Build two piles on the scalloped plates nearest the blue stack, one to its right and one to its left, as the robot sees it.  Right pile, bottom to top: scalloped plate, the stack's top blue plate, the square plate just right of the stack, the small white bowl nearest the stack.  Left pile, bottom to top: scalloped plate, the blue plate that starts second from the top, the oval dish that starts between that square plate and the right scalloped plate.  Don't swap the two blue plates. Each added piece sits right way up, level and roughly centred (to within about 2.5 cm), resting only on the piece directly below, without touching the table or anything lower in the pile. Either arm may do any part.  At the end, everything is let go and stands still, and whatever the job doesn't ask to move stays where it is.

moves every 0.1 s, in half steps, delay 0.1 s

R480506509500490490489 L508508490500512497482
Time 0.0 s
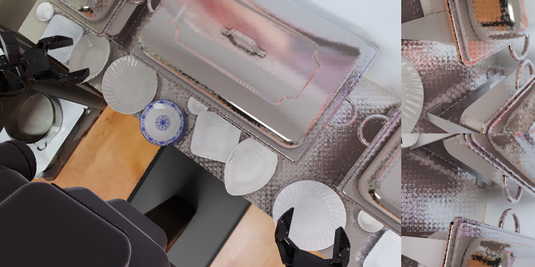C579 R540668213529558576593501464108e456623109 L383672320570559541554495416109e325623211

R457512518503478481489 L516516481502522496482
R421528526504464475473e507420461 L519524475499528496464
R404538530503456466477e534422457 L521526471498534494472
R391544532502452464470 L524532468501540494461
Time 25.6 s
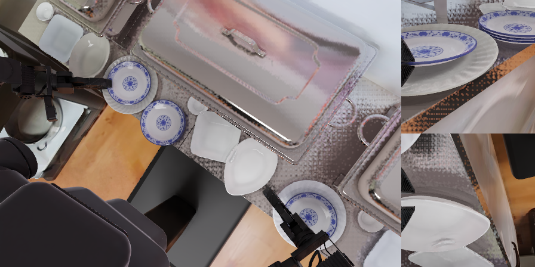C579 R511699219454568557456427553015e526613119 L382705305584554506446584493003e319621245

hold
R493510507500504500500 L503498498500500500514
R487520516498508501500 L506494498500500500512
R483520514500506503500 L489484498500500500509
R485514513 L469480495
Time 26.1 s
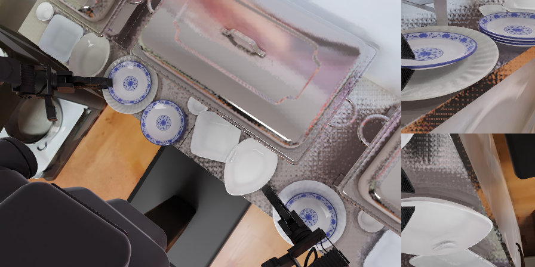C579 R510701220455569558458427554015e525614119 L383703305584554506446584494012e319621245

R489514512 L459478494
R490516514 L459478494
R492516513 L461468496
R492516513 L459460494
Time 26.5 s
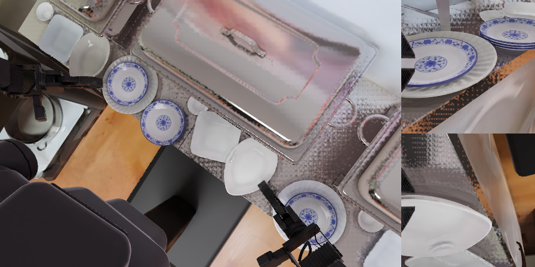C579 R507704223455568558459427554015e525617120 L376698305584554506447584494013e317617243

R496510508500502500493 L455448495498500501506
R498506501500502500493 L448440495498500501506
R502504499500500500486 L442448497501500502517
R499504498500500500489 L438460495501500502515e487444502
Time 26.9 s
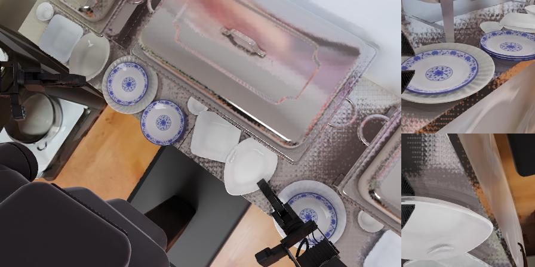C579 R507705224456568558459427554008e525618121 L367687304584553506447585494019e315610242

R498502501500500500495 L451474493498500501516e487448506
R498500501 L461486493498500504509
R500484497 L479494495498500504505
R504470495 L492500499
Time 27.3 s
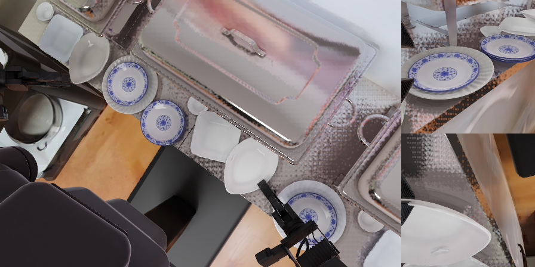C579 R507705224456569558459427555004e525618121 L359681304584554506447584494036e313602242

R504458495 L496502498
R504454495 L496502498
R502460496 L496502498
R500468497 L496502498e498484504
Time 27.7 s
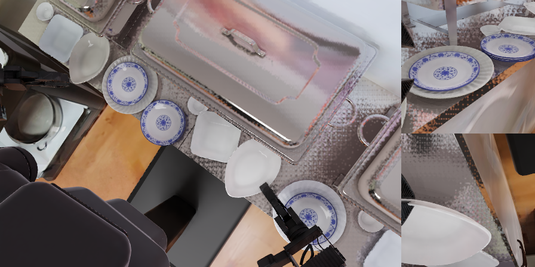C579 R509697222456569558458427555004e525614119 L359681304584554506446584494037e313602243

R499482498 L498502497e498484504
R497492500 L497502495
R496496501
R497496502
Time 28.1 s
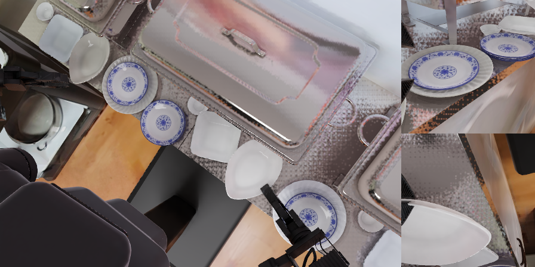C579 R509695222456569558458427555004e525613118 L358681303584554505446584493037e313600243

R497496502
R497496502
R497496502
R497496502
R497496502
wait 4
R475498506
R450494513
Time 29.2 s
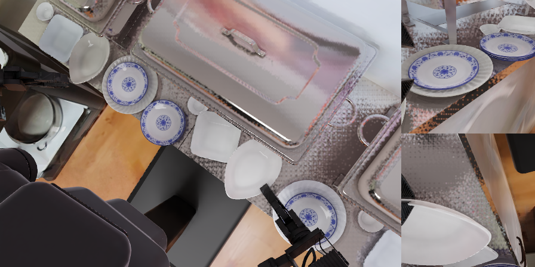C579 R507695223456569558458428555004e523613117 L358681303584554505446584493037e312600243

R410488521
R385488527499498498497
R369486535
R369486543
